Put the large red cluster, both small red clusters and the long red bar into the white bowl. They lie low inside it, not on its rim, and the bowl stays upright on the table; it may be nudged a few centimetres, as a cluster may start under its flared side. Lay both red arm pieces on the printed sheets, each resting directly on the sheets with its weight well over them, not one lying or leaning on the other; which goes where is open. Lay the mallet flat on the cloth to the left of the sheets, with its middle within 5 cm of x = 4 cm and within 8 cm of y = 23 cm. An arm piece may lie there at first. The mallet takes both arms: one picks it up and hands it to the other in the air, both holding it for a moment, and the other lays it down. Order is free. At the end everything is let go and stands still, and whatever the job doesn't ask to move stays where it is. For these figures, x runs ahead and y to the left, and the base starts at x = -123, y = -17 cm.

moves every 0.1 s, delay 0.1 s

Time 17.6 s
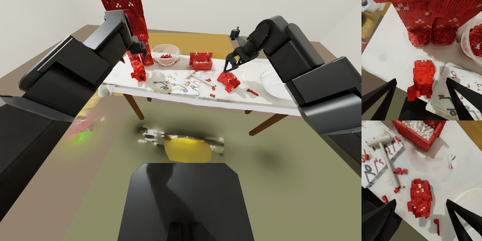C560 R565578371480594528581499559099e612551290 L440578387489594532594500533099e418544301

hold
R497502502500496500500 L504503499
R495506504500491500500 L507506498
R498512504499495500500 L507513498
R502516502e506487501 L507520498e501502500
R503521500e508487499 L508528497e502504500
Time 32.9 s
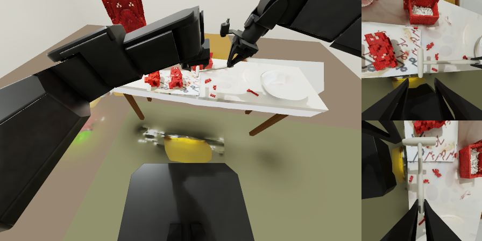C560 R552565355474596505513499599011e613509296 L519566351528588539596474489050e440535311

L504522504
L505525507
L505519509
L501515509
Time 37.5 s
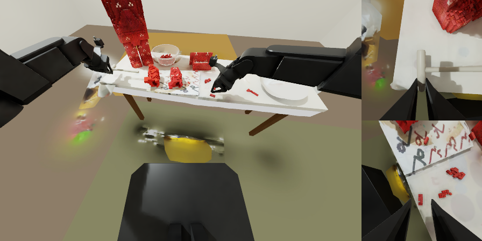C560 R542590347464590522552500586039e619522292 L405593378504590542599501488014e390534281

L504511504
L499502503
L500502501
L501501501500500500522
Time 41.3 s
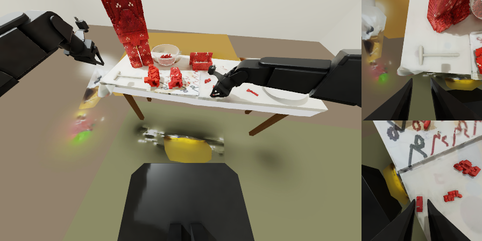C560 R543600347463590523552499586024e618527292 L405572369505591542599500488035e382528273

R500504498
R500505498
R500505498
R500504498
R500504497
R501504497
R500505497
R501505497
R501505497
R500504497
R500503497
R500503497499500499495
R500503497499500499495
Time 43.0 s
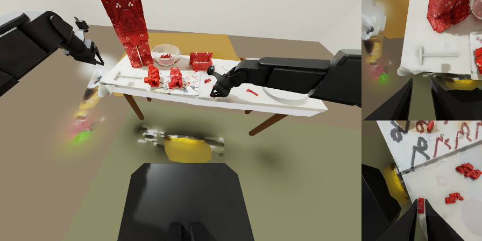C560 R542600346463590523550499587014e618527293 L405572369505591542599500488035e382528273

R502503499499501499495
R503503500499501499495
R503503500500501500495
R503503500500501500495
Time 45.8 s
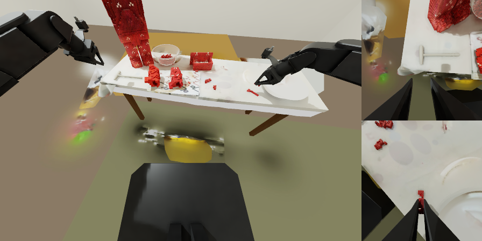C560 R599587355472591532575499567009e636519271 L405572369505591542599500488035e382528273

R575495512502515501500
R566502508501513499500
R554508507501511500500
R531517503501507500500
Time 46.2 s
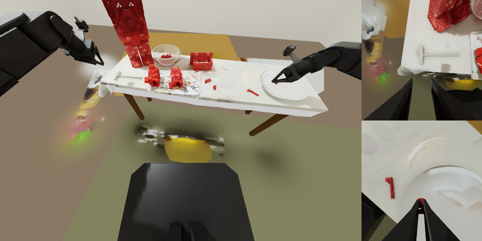C560 R622588359476590536583500555009e637521269 L405572369505591542599500488035e382528273

R516523503501506500500
R500519501
R497513501
R502503502500500500516
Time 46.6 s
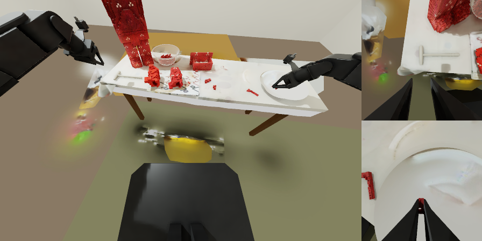C560 R627597359478590538586500551009e636524271 L405572369505591542599500488035e382528273

R504498502500501499516
R502496502501501500511
R500495502
R500495501
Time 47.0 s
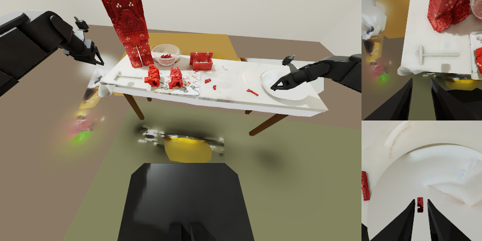C560 R628598359479590538587499550024e636524271 L405572369505591542599500488035e382528273

R501495501
R500495501
R500495501
R501496500
R501497500
hold
R500491500499500499500
R500483500
R491470501500498499500
R487464497498498498500
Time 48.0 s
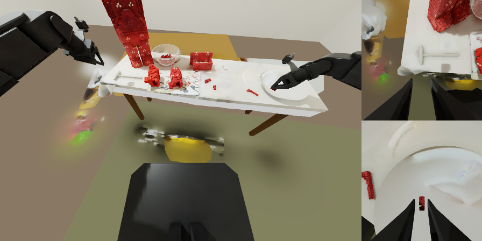C560 R627595359480591535586499551024e636523271 L405572369505591542599500488035e382528273

R467470492493495495505
R451479489488492492505
R438490488488488493506
R436497490488488493500
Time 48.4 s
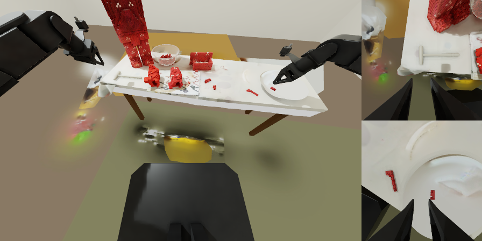C560 R618586355488597522584498554029e636519271 L405572369505591542599500488035e382528273

R445507491490490494500
R458511495494492496500e488506518
R480514496496496497500
R491516498498498499500
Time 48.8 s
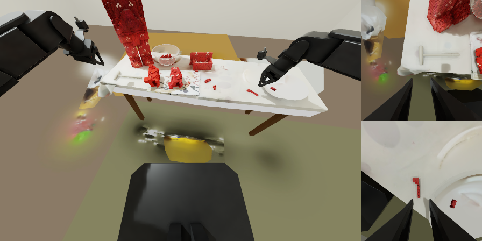C560 R601587352494599509578499562031e632519277 L405572369505591542599500488035e382528272

R496512498
R497505500
R497502501
R497502501
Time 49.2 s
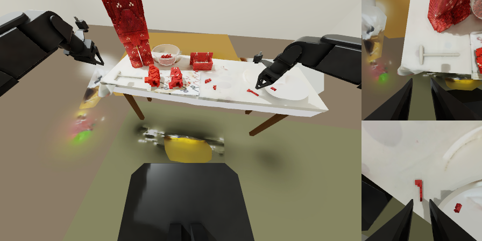C560 R600590351495600508578499563031e632520278 L405572369505591542599500488035e382528273

R496502501
R497502501
R497502500
hold
hold
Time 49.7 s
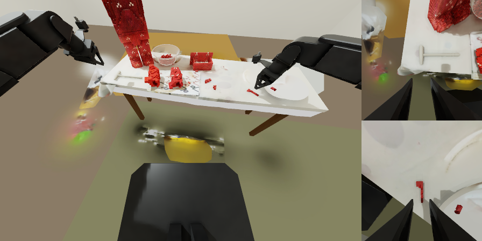C560 R599591351495600508578499563031e631521279 L405572369505591542599500488035e382528273

hold
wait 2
R501509500
R502517500
R503520499498501500495
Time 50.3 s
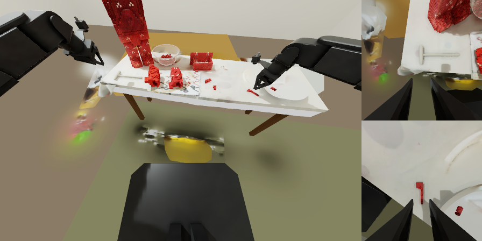C560 R598592352494599509577499563031e631521279 L405572369505591542599500488035e382528273

R505517499498501500495
R504511501499501500494
R504509500
R503508499
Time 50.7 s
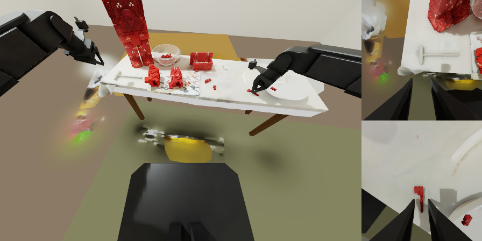C560 R599598352494600507578500563025e630524280 L405572369505591542599500488035e382528273

R502506499
R503505499
R502505500
R503505500
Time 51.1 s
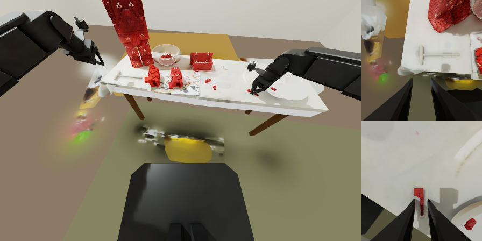C560 R599600351494600507578500563024e630525280 L405572369505591542599500488035e382528273

R502506500
R502505500500501500495
R502505499500501500495
R503505498499501499494
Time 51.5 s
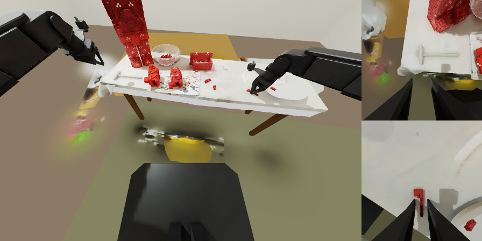C560 R599600352493599508577500563021e630525280 L405572369505591542599500488035e382528273

R503506496498501499494
R503504497499500500495
R504504497499500500494
R504505497499501499495e499497501
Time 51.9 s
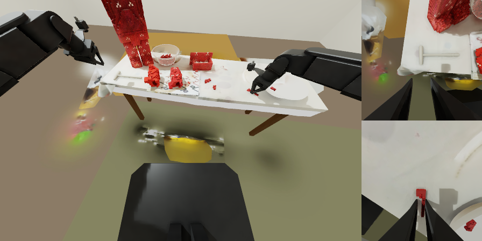C560 R598600352493599508577500564014e630525281 L405572369505591542599500488035e382528273

R505505498499502499495
R505505497499501499495
R505504497499501499507
R505504497
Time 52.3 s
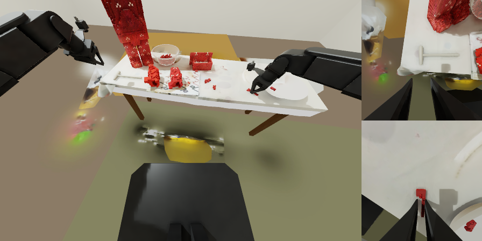C560 R598600352493599508577500564013e629524281 L405572369505591542599500488035e382528273

R505505496
R505504497
R505505497
R505504497
R505505496
R505505496
R505504497
R504503498
R503501499
R503501499
R503501499
R503501499
R504501499
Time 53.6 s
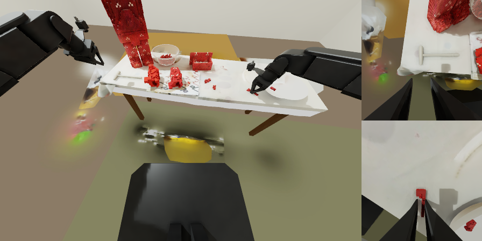C560 R598600352494599508577500563013e629524281 L405572369505591542599500488035e382528273

R504501499
R504501499
R503501499
R504501499
R503501499
R503501499
R503499499
R502498500
R502498500
R501498500
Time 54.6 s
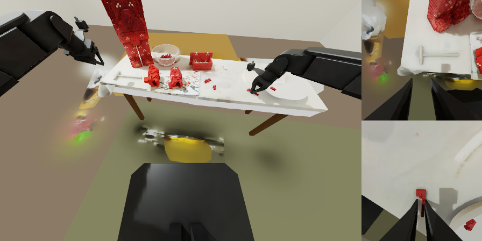C560 R598600352494600508577500563013e629524281 L405572369505591542599500488035e382528273

R501498500
R501498500
R501498500
R501498500
R501498500
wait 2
R501491500500502500500
R501483500500503500500
R504466503502506501500
R509452505504509502500
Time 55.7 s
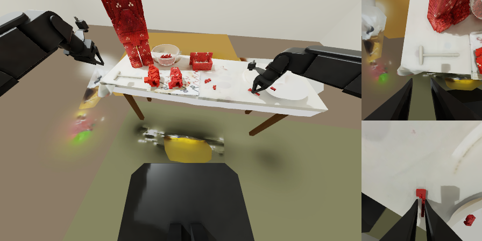C560 R599598351496600505580501559013e630522281 L405572369505591542599500488035e382528273

R524455508506514501500
R533464510507518501500
R543478509506521501500
R550484511506524502500
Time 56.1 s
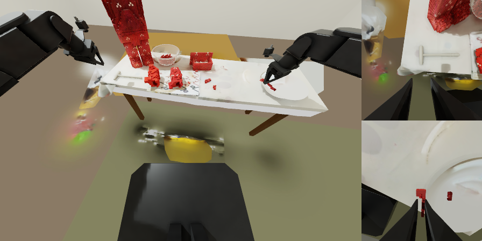C560 R608585354497599511591499541013e633518276 L405572369505591542599500488035e382528273

R559489514506527502500
R563493514506527501500
R556498511505526501500
R548501509505525501500
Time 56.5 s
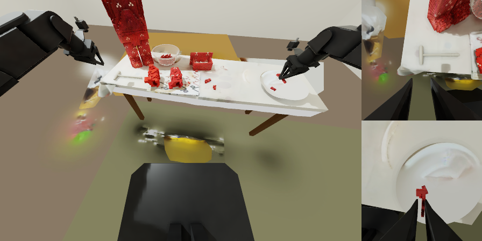C560 R628582359500598518600499508013e635517274 L405572369505591542599500488035e382528273

R537512507503517501500
R530521505501510501500
R516528504501508501500
R503530504501507501500
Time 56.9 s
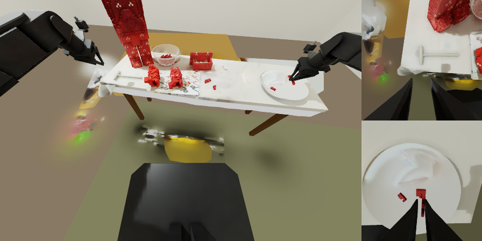C560 R644588361504598521599499485013e634520275 L405572369505591542599500488035e382528273

R495524503
R494517504
R496506504502500501516
R497502503501500501516
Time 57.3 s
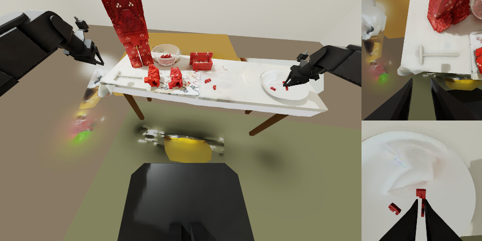C560 R644596361505598521598499481015e632524277 L405572369505591542599500488035e382528273

R496499503501500501511
R497499503
R496499503
R496499503
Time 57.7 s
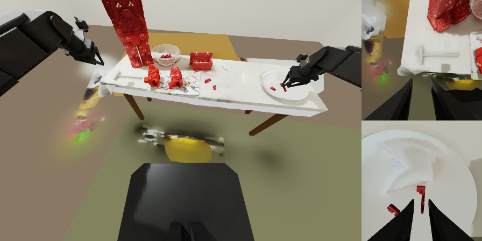C560 R644597361505598521598499481028e632524277 L405572369505591542599500488035e382528273

R496499502
R496500501
R497500501
hold
